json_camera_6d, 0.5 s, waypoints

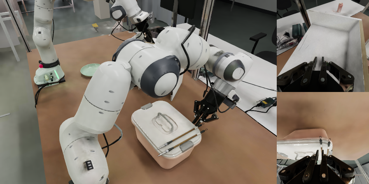R 269 143 905, -49 82 28, 52 54 -66, 16. L 95 -319 1288, 52 71 47, -12 61 -79, 23. Camera 878, -1 -79 -62
{"right": {"position": [0.269, 0.143, 0.905], "rotation": [0.697, 0.175, 0.696, 0.524, 0.537, -0.660], "gripper": 0.016}, "left": {"position": [0.095, -0.319, 1.288], "rotation": [0.848, -0.351, -0.397, -0.116, 0.608, -0.785], "gripper": 0.023}}

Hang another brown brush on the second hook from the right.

{"right": {"position": [0.271, 0.171, 0.924], "rotation": [0.695, 0.175, 0.697, 0.536, 0.521, -0.665], "gripper": 0.016}, "left": {"position": [0.096, -0.298, 1.310], "rotation": [0.858, -0.334, -0.390, -0.119, 0.611, -0.783], "gripper": 0.023}}
